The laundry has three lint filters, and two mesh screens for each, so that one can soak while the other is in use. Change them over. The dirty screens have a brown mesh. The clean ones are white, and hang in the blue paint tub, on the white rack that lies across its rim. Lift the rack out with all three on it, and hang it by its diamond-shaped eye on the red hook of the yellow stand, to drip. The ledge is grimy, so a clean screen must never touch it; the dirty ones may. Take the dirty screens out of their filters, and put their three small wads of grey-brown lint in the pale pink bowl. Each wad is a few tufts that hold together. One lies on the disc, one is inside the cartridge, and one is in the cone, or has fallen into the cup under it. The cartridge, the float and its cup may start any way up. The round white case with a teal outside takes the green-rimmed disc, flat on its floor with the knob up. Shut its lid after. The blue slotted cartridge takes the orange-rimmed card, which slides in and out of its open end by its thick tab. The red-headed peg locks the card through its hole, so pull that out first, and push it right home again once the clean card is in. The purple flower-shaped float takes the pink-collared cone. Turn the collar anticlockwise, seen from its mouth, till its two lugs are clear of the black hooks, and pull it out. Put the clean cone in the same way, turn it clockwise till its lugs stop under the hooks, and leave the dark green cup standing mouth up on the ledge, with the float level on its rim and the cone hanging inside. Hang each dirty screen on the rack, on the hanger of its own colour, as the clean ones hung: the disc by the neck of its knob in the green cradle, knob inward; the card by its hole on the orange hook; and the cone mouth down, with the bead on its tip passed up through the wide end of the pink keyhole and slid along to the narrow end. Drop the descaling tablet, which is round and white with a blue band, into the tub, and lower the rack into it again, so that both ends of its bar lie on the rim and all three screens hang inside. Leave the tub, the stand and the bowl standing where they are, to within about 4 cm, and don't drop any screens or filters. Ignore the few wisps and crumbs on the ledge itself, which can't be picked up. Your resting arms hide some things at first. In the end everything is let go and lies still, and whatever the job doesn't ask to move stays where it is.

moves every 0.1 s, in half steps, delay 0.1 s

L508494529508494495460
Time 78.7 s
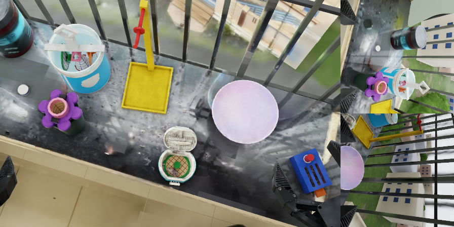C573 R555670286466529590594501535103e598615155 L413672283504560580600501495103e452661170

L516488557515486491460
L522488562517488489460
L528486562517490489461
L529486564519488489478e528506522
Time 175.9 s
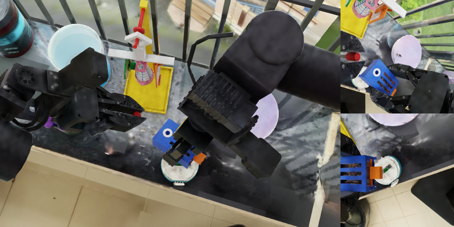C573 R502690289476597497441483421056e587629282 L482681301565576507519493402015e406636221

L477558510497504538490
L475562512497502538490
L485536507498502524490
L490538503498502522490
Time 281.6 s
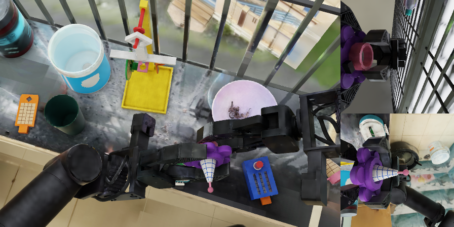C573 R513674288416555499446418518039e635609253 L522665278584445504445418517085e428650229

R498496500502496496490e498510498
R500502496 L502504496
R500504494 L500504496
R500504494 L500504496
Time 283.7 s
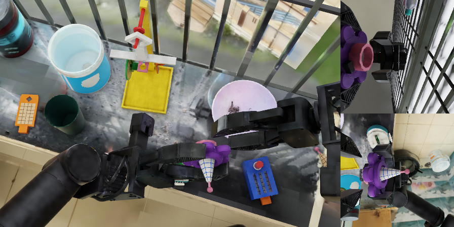C573 R521669289419559500442421519058e639602250 L522665278584445505445418517085e427649229

R547522489483534489500 L479502507511494511490
R543526483481534489500 L457506513523488520490
R541526485481534489500 L438506520526484522490
R541526485481534489500 L438506520526484522490
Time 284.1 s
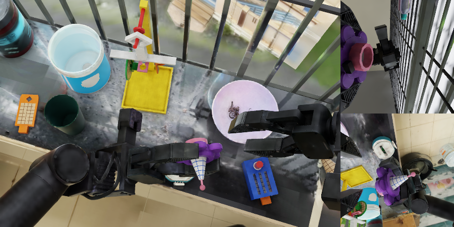C573 R529672289425565512445428542058e642591243 L517666279588452504452413506085e422647227

R541524485481534489500 L441506518528482522490
R541524485483534489500 L441504518528482524490
R541522485483534489500 L441506516526484524490
R541522485481534489500 L439508514526484522490
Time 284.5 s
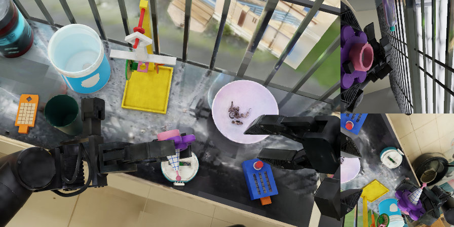C573 R537676288435573522453439564058e643584239 L505667283594466507467407483085e411642221

R539522487481534489500 L441508516526484522490e465480459
R539522487483534491500 L443508514526484522490e467480458
R537520489483534491500 L441506516526482522490
R539520489483534489500 L441508514526484524490
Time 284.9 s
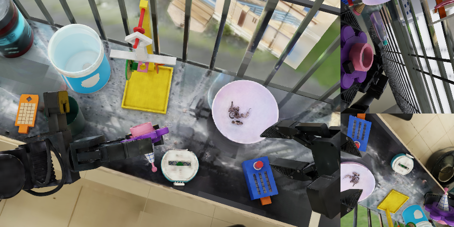C573 R546681286447580527468452582058e643580237 L494668287597479513485409462085e404637214

R537516493485534489500e497496508 L441508514526484522490
R535516490485534491500e497502510 L443506516526484522490
R535518490483534491500 L443510514526484524490
R535518492483534491500 L443508514526484522490
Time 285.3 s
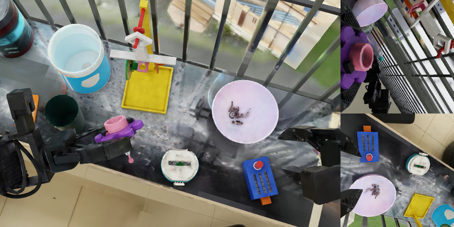C573 R555685284461588528488465593058e643580237 L483670291597491521505417444085e398632208

R532514500487532491500 L443508514526484522490
R532514498487532491500 L443510512524484522490
R532514500487534491500 L441508514524482522490
R534514504487534489500 L443510514526482524490e490486465
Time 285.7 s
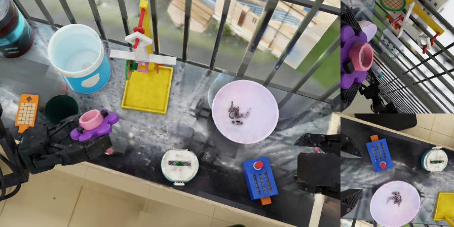C573 R563690281474594524510477597058e643585240 L471671295595501532524432431085e394627202

R536514507487534489500 L443510512526484524490e492490467
R536514507487534491500 L443510512524484522490
R538516507485534491500 L443512512524484522490
R538518505485536491500 L441510514526484522490
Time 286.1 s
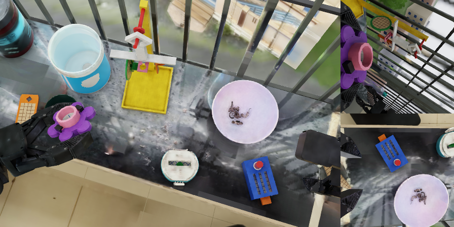C573 R570693279487598518533487594058e642592244 L460672298589509544542452423085e393624196

R538518505487536491500 L441512516524482522490
R538518501485536489500 L441512516524482522490
R540518501483536489500 L441512514524484522490
R538520503485534491500 L441512516524484524490
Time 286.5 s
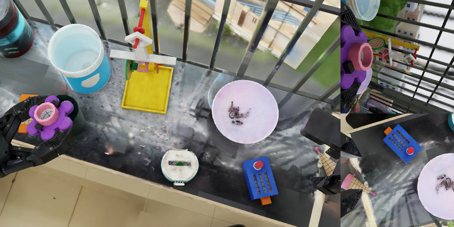C573 R578697278498600508555495583058e640596248 L448674302582512556557475422085e392623193

R540520501485536489500 L441510516526482524490
R537520493485534491500 L445508514525484520490
R526516496488520493500 L463510507513490511490
R524516496488520493500 L486506503504496504490
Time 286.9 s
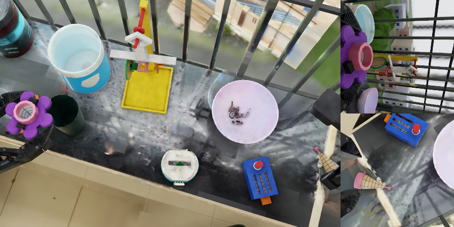C573 R585700278505600497573498569058e639599249 L438675305573513567567497426086e393624192

R525516494488524495500
R526514496490522493500
R518508495494512496500
R512508497494510498500
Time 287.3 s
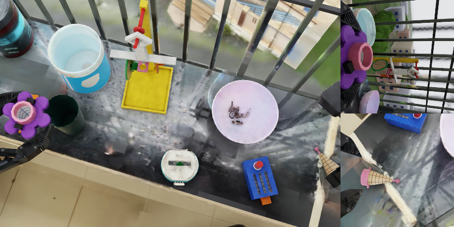C573 R589702277508599490581499558058e639601250 L437676305573513567568499427086e393624192

R512508495494512498500
R514510497494512496500
R512508495494512496500
R510508495494510498500
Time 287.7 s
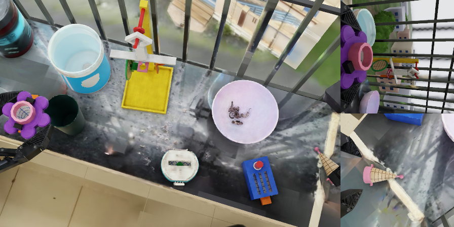C573 R592703277509598486585499552058e639601250 L436676305572513568568499427086e393624191

R510508497494510498500
R508508497494510498500
R506506496
R502502498
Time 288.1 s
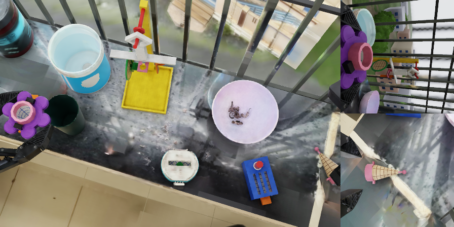C573 R594705276510598482589500546058e638602251 L436676305572513568568499427086e393624192

hold
hold
R502526494 L517504517
R505552490 L534508535500502500490
R503558482 L543510543
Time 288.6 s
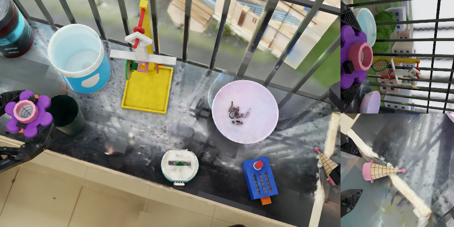C573 R594708277510598482589499546058e638603251 L438677307573514567568499427086e393626193

R503552482 L541516545502504500490
R503542486 L526520528
R503536488 L511518515
R501520492 L503534508
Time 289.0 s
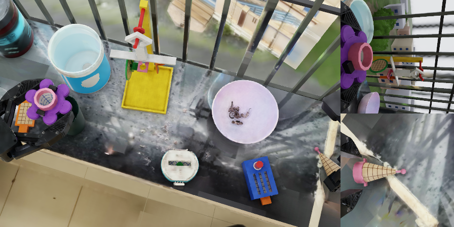C573 R595717274510598482589499546058e637607251 L445680313574514566567500425086e397632198

R500508494 L506548506
L506534506
L502528504
L500528504
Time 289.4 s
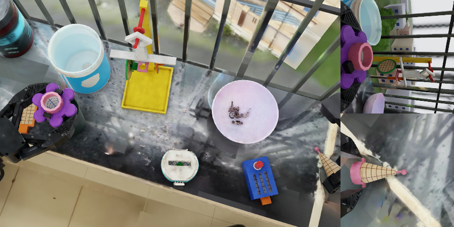C573 R595719274510598481589500546058e637608251 L446687314574514566567500425086e401637200

L500532502
L502526502
L502520502
L502514502
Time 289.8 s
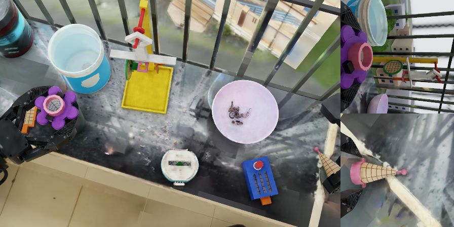C573 R595719274510598481589500546058e637608251 L445692314574514566567500425086e404641202

L502510502
L500510502
L500512502
L502514502
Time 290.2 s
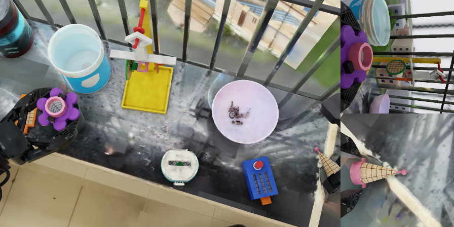C573 R595719274510598481589500546058e637608251 L445695314574513566567500425086e406642203

L502514502
L502508502
hold
hold
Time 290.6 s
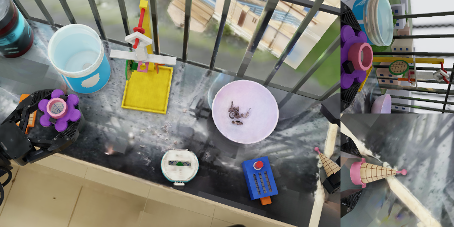C573 R595719274510598481589500546058e637608251 L446697314574513566567499425086e407643204

hold
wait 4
R500500500500498500460 L500502500498500500518
R500500500500498500460 L500502500500500500518
R498500500500500500460 L500498500500500500516
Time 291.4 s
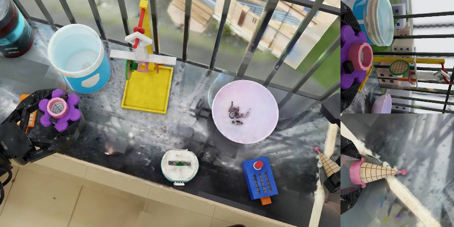C573 R595719274510598481589500546045e637608251 L446697314574514566567499425090e407643204

R498500500500500500462 L500500500500500500509
R500500500500500500462
R500500500500500500462
hold
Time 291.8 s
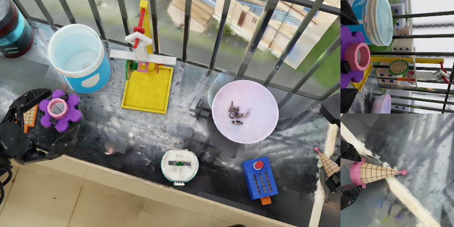C573 R595719274510598481589500546039e637607251 L446697314574514566566500425103e407643204

hold
R496476502 L477494480
R494454502502498502490 L457488461
R495454508 L455492461
R471464512512498507490 L457496461496496504500
R443470512519496511490 L453492456494494504500
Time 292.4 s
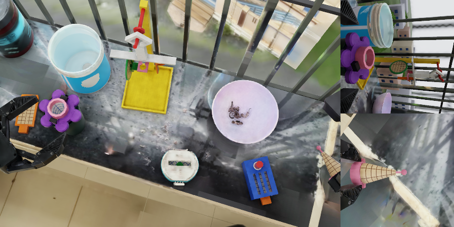C573 R593712273509598483588500547039e638604250 L439695309574514566567500426103e403640200

R439472510519494513490 L449494456492494503500
R437476506519494513490 L462506469488490505500
R433478509521496514490 L473514480483484507500
R433480505519496515490 L481512483483486507500
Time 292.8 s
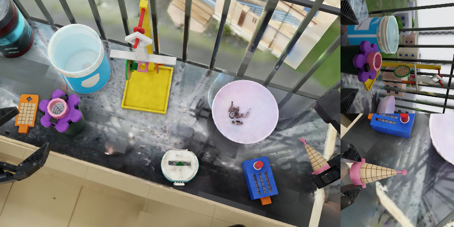C573 R581708276500600497587501549039e640600248 L430694303568520571572497431103e398633193

R433482507519494515490 L485516481483486509500
R431482507521494516490 L485516487483484509500
R434484503519496513490 L489516485483486507500
R434486503517496513490 L487516487481486507500
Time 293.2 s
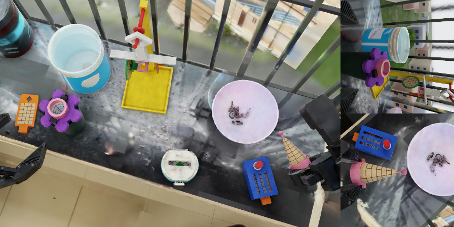C573 R567704279489599512585503553039e640599247 L426697302558532575580494441103e393624189

R429488509519494515490 L485516487481484509500
R431490507519494515490 L487512489483486507500
R431492505519496515490 L489514487483486507500
R427492509519496515490 L487516489483484509500
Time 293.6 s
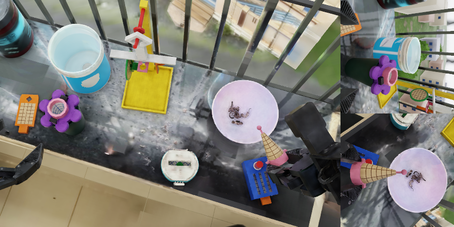C573 R554702282479594526583503556039e640602247 L422700300546544577587492452103e390616187

R431494507517496513490 L489512489485486507500
R433494509519496515490 L489512491483486507500
R429496513521496516490 L485516491481484507500
R433498507517496515490e484556493 L488508495485486507500
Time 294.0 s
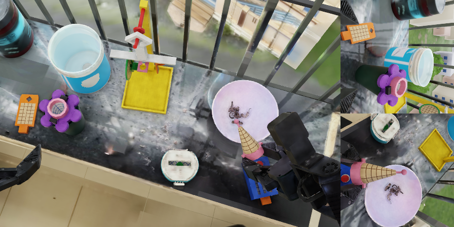C573 R540700286469587539581503558039e637610248 L418704298535556575593492464103e388611186

R435500511517496515490e481560491 L486506497487486507500
R435502517519496515490 L486506497485484509500
R439502516517498513490 L486506499485484507500
R437502517517498515490 L488502501487484507500
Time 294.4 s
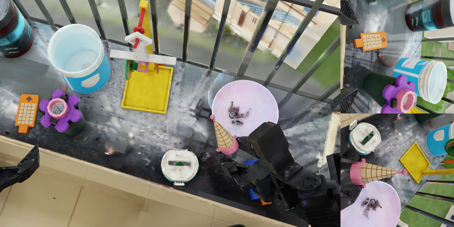C573 R527699290459576550579502561039e633621247 L415707297522566572597494476103e387608187

R434502523519498515490 L484508499485484509500
R443506518517496513490 L488506499485486507500
R440506520519496515490 L488504501487484507500
R438508526521498516490 L486506501485484507500
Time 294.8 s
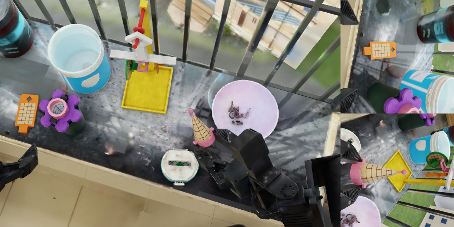C573 R514699295450563559577501563039e628631246 L411709296510575566599498488103e387608188

R446510520515498513490 L492504501488486505500
R446510524517498513490 L497496508496494504500
R441508534523498516490e455554481 L504494506e502510496
R448510524517498513490e459548479 L502496502
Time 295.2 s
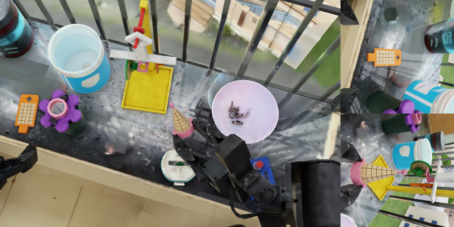C573 R502699301443548567576499565039e620640245 L408710296502579561600501496103e387610189

R454512529517500515490 L504502496
R447508540523498518490 L506506494
R458512531517500513490 L506502498
R459512535515500511490
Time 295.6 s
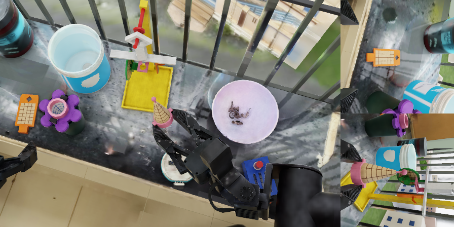C573 R492701307438531572575499566039e610650242 L409710296502579561600501496103e388610188

R455506545519498513490
R463506543517498511490
R483504543510500507490
R495500544506502504490
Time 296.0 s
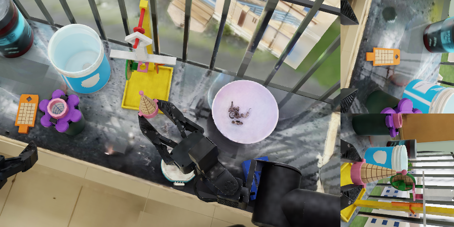C573 R484703314434518573574498567039e600655242 L409710296502579561600500496103e388610188

R501496542
R500496528
R502494524
R502494522
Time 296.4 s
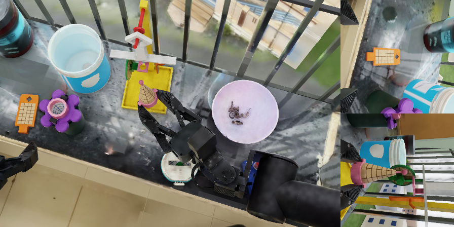C573 R484703320435516574575497567039e597656244 L409710296502579561600501496103e388610188

R502494522e494502498
R503494520e494504496
R505500516
R505502514
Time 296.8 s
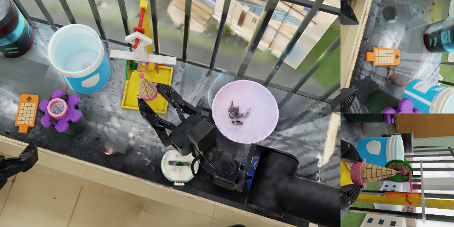C573 R484702323435516574575497567039e596656244 L409710296502579561600501496103e388610188

R503498514
R501496512
R501496508
R502496506
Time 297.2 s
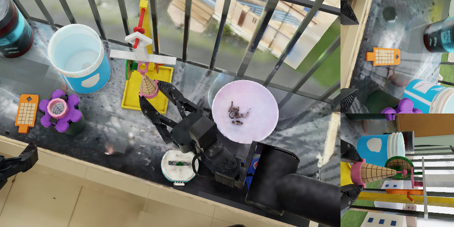C573 R484703324435516574575497566039e596656244 L409710296502579561600501496103e388610188

R502496506
R502496504
R502496504
R500496504
R500496504
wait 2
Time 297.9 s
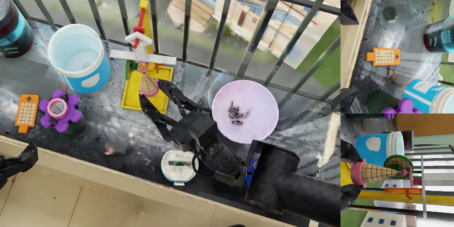C573 R484702325435516574575497566039e596656245 L409710296502579561600501496103e388611188

hold
R502496498 L499522520500500500460
R504492496498500498490 L499542536498500500460
R506494496 L502534534500498498460
